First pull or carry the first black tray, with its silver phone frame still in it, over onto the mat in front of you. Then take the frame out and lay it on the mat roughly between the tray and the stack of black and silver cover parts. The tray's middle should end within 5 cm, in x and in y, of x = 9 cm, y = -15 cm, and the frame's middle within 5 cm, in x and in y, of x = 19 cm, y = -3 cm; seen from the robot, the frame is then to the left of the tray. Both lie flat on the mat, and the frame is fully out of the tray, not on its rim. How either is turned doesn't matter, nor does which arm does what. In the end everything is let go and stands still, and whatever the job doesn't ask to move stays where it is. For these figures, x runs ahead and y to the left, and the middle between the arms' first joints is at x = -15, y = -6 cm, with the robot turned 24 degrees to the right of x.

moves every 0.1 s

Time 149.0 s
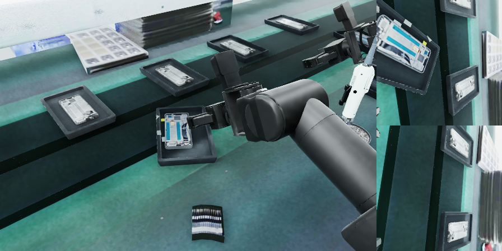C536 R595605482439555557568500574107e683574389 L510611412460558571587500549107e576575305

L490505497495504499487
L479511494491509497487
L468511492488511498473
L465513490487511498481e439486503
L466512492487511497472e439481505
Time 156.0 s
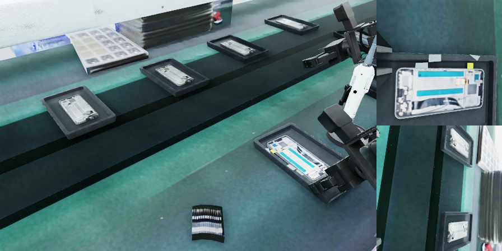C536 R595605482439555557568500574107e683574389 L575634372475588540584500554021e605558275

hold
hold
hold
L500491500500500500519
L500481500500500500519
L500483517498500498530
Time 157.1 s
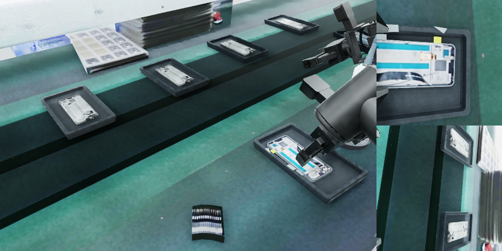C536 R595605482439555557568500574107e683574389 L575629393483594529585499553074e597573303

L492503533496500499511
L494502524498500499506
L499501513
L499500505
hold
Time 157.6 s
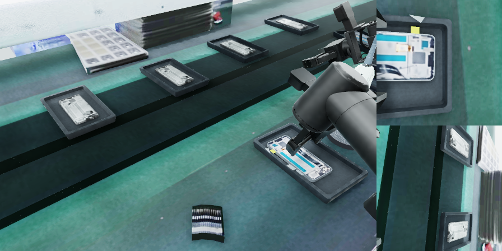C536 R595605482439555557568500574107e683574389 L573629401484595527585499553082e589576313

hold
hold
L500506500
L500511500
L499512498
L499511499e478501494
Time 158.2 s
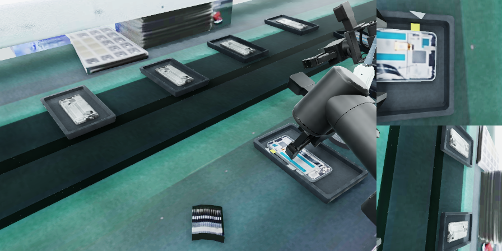C536 R595605482439555557568500574107e683574389 L573633402485595527585499553082e587576312

L498509499e474501494
L496509497
L497505498
L496502497
L496504498e479499496
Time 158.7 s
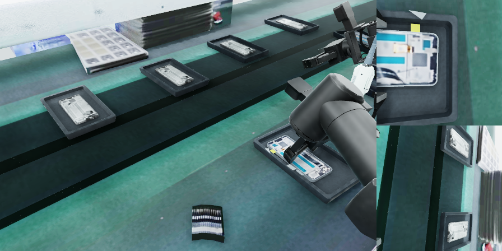C536 R595605482439555557568500574107e683574389 L572636401485595527585499553082e580577310

L498507499e476499496
L498507498499501502479
L500502500499500501479
L499500500500500500485
L499501500500500500486
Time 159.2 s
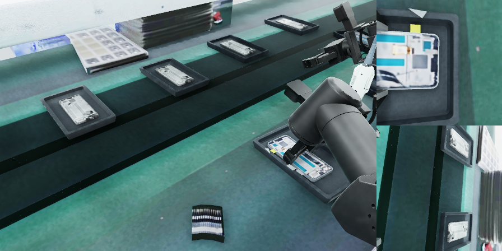C536 R595605482439555557568500574107e683574389 L572637401484595527585500553075e575576309

L498501499500500500486
L498500499500500500486
L499497500
L500494500
L502489501
L502485501e493499501
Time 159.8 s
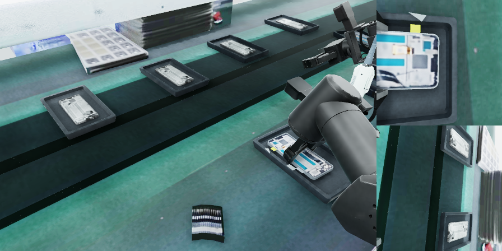C536 R595605482439555557568500574107e683574389 L572635400484595526585500553075e575576309

L500484501e490499500
L498485501
L501491501
L500497501
hold
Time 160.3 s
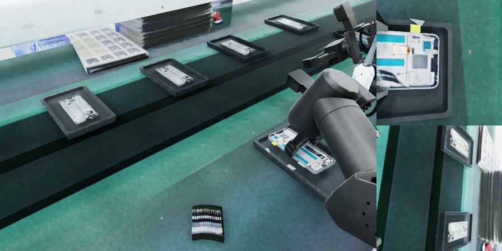C536 R595605482439555557568500574107e683574389 L571630400484595526585500553075e572576308

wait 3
L491499495
L481499489
L465499480
L457499474
L449499471
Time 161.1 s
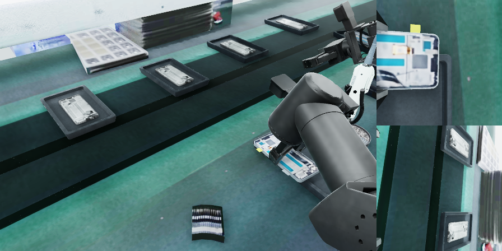C536 R595605482439555557568500574107e683574389 L558630392485595527585499552075e564573301

L449499471
L458507476
L467516480
L483522488
L493524494
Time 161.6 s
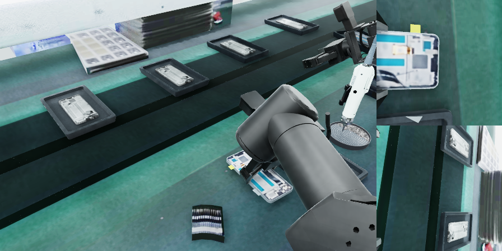C536 R595605482439555557568500574107e683574389 L541636383484595527585499553075e555568292

L502517498
L502510498
L501504500
hold
hold
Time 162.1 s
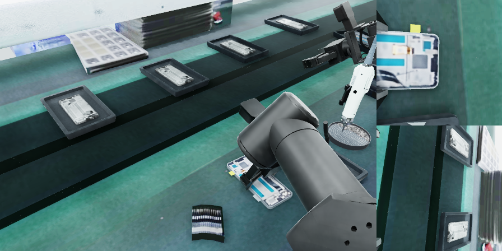C536 R595605482439555557568500574107e683574389 L542639382484595527585499553075e555568292

hold
L500500500500500500514
L500500500500500500514
L500500500500500500512
hold
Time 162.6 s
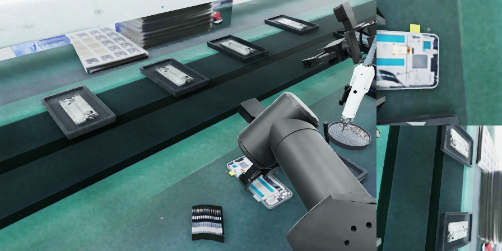C536 R595605482439555557568500574107e683574389 L542639382484595527585499553088e555568292

hold
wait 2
L500493500
L500486500
L500474498
L502467495
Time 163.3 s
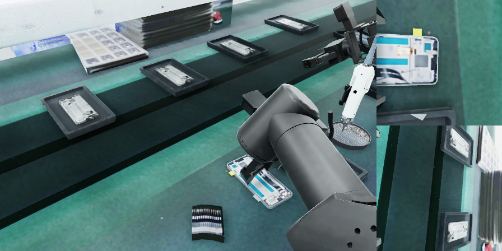C536 R595605482439555557568500574107e683574389 L543632381484595526585500553088e555567291

L505467490
L508469486
L507477486
L504483490
L502491494
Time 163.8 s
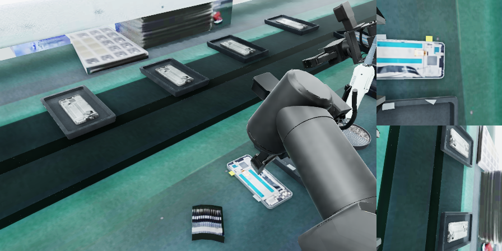C536 R595605482439555557568500574107e683574389 L546620376484595527585499553088e556565286

L500497498e495496496
Le494497498
hold
hold
hold
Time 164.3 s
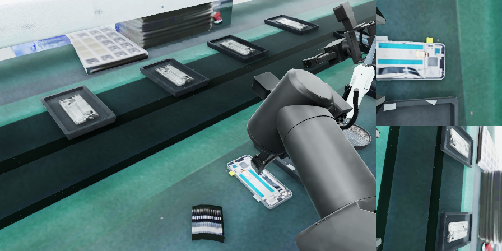C536 R595605482439555557568500574107e683574389 L546619376484595526585500553088e555565286

hold
hold
hold
hold
hold
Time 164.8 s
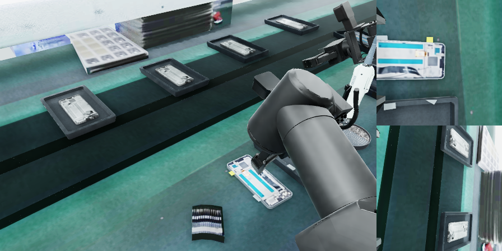C536 R595605482439555557568500574107e683574389 L546619376484595527585499553088e555565286

hold
hold
hold
hold
hold
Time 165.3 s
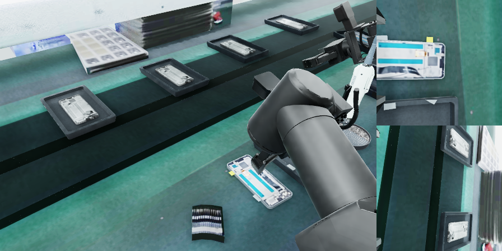C536 R595605482439555557568500574107e683574389 L546619376484595527585499553088e555565286

done
